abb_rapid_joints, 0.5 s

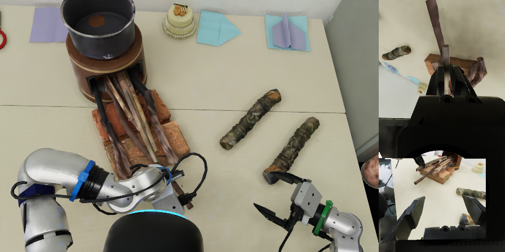R joints 17 -72 -10 4 56 -14 67, 229 -224 129, 48 83 -30, 88 -46 11, 79. L joints -90 41 -84 -39 22 50 -75, 249 10 103, 37 -14 -92, -43 85 -31, 9. Camera 6 -10 847, 45 -4 -89, 6 -100 7
T_ROB_R: MoveAbsJ [17.1,-71.7,-10.4,4.0,56.5,-14.2,67.4], vmax, fine, tool0;
T_ROB_R: g_MoveTo 79.0;
T_ROB_L: MoveAbsJ [-89.6,40.8,-84.2,-39.4,21.9,49.8,-74.9], vmax, fine, tool0;
T_ROB_L: g_MoveTo 9.4;

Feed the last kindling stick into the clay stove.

T_ROB_R: MoveAbsJ [19.0,-72.0,-11.5,4.2,56.4,-15.0,67.9], vmax, fine, tool0;
T_ROB_R: g_MoveTo 79.6;
T_ROB_L: MoveAbsJ [-91.1,41.2,-85.8,-40.0,19.9,50.6,-73.2], vmax, fine, tool0;
T_ROB_L: g_MoveTo 0.0;
